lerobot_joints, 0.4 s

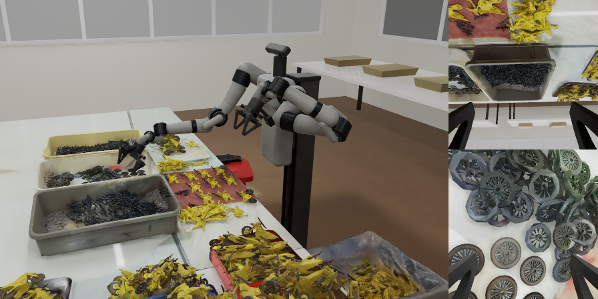R joints -25 -9 14 -62 -64 27 -47, 681 -215 52, 59 7 -81, 60 -70 38, 89. L joints 52 81 115 -139 22 -68 -90, 274 252 337, 56 2 -83, 0 100 2, 89. Camera 854 1709 825, -31 -89 -34, -94 33 0
{"right_j1.pos": -25.1, "right_j2.pos": -8.7, "right_j3.pos": 13.5, "right_j4.pos": -62.3, "right_j5.pos": -64.0, "right_j6.pos": 26.5, "right_j7.pos": -47.4, "right_grip.pos": 98, "left_j1.pos": 52.1, "left_j2.pos": 80.7, "left_j3.pos": 114.9, "left_j4.pos": -138.7, "left_j5.pos": 21.5, "left_j6.pos": -67.8, "left_j7.pos": -90.3, "left_grip.pos": 99}

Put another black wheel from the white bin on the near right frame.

{"right_j1.pos": -25.6, "right_j2.pos": -8.8, "right_j3.pos": 14.4, "right_j4.pos": -59.6, "right_j5.pos": -63.3, "right_j6.pos": 24.5, "right_j7.pos": -45.1, "right_grip.pos": 100, "left_j1.pos": 52.1, "left_j2.pos": 80.7, "left_j3.pos": 114.9, "left_j4.pos": -138.7, "left_j5.pos": 21.5, "left_j6.pos": -67.8, "left_j7.pos": -90.3, "left_grip.pos": 99}
